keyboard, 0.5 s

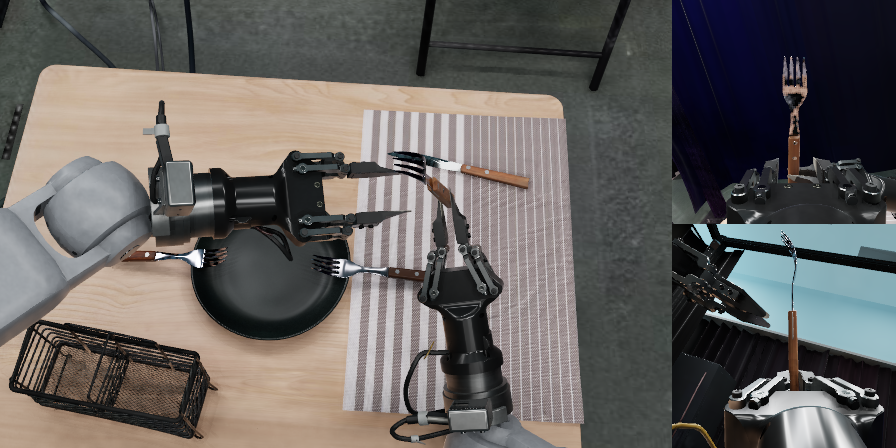R 119 783 399, -17 -51 84, 94 -33 -1, 10. L 62 735 381, 97 17 15, 11 24 -97, 39. Camera 1030, 0 90 43, 100 0 0

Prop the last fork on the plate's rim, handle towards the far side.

R> x10 L> d15 f2 w1
